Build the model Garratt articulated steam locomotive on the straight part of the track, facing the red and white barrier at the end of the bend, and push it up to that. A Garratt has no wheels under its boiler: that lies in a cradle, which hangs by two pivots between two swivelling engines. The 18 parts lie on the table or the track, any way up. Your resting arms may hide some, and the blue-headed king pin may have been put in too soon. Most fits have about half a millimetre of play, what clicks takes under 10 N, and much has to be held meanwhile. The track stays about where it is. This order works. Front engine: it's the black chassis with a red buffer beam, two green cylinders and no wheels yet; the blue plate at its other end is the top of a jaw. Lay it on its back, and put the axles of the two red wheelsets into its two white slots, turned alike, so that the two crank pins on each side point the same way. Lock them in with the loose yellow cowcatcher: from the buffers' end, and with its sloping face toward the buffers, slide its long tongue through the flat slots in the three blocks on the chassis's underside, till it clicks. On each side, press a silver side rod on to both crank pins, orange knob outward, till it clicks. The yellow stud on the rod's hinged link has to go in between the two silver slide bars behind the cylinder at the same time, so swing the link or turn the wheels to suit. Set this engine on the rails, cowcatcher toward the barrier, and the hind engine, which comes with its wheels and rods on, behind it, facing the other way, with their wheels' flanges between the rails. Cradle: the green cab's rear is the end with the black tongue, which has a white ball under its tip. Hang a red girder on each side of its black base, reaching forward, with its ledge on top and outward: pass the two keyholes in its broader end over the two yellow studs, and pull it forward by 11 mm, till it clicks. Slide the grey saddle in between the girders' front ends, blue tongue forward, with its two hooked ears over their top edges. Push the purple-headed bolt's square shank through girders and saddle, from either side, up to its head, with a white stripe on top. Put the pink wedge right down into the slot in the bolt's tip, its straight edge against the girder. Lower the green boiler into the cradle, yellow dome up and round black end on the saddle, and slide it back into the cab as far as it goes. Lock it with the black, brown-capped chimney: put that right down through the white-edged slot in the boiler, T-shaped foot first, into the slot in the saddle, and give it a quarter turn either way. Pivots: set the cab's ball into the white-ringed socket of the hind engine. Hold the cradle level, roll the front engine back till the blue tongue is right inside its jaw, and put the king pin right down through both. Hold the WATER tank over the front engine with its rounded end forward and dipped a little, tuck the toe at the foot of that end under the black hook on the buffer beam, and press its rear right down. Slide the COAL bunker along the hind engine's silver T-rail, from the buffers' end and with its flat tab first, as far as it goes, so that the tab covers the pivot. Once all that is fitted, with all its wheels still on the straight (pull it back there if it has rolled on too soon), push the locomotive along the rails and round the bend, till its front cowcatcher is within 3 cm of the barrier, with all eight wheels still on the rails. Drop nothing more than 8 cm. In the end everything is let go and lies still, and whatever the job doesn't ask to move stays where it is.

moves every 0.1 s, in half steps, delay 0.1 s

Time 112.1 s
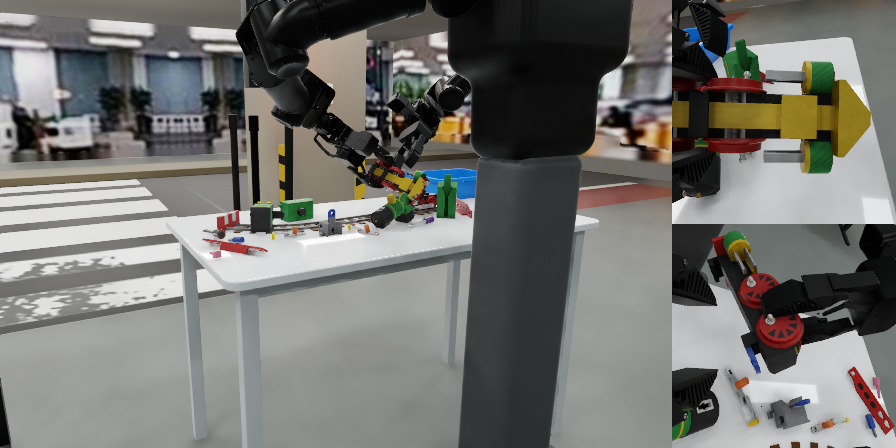C513 R545539598461559430442544569053e629449609 L536543581568556547446582482054e476470483

L493482515537512502490
L495482516534512502490
L493484515534510502490
L493482518536508503490
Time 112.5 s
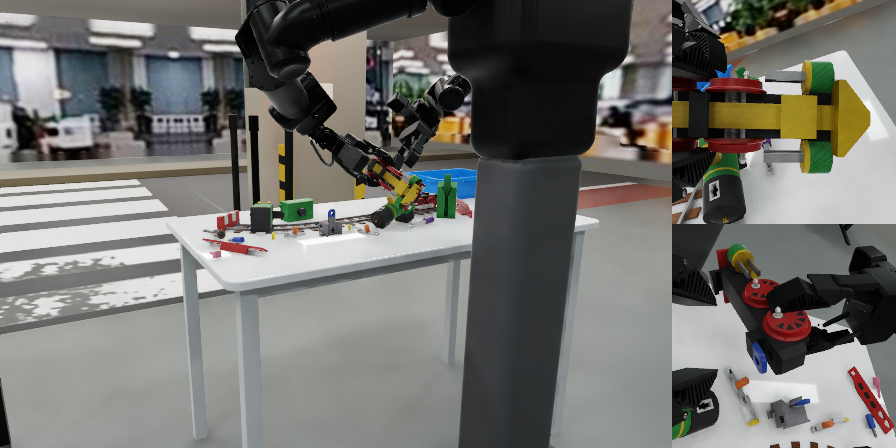C513 R545539598461559430442544569053e629450609 L535541583572544553444582508054e476471481

L494484513536508503490
L496482515536508503490
L494484513536508503490
L493486512536506503490
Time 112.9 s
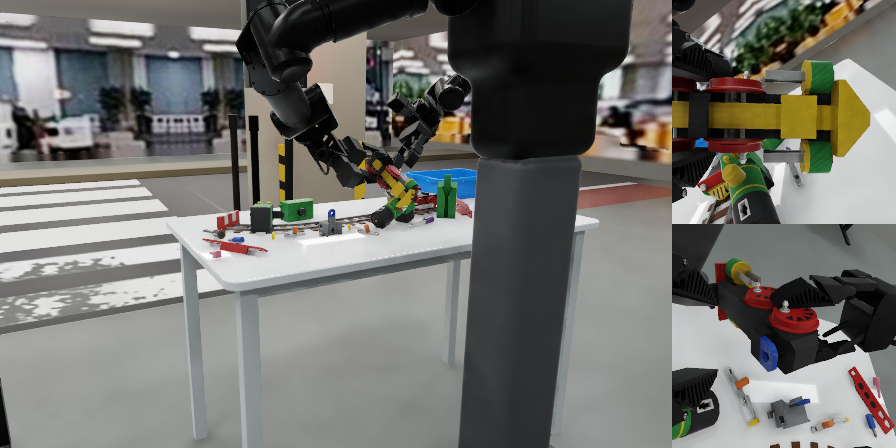C513 R545539598461560430442544569053e630450609 L535540585575534557443577529054e477472479

Re507510501 L494488513535504505490
Re507510501 L496488512535504505490
R497498498 L496486512535504505490
L496486512535504505490
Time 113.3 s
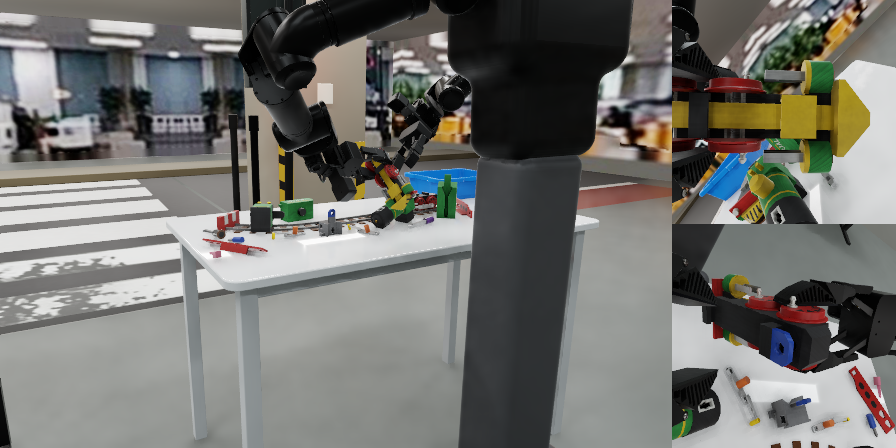C513 R545539598461559430442544569053e630451609 L534538587576522561442565549054e479476478

L496486512535504505490
L493486512535504505490
L491488511535502505490
L493490509520500503490
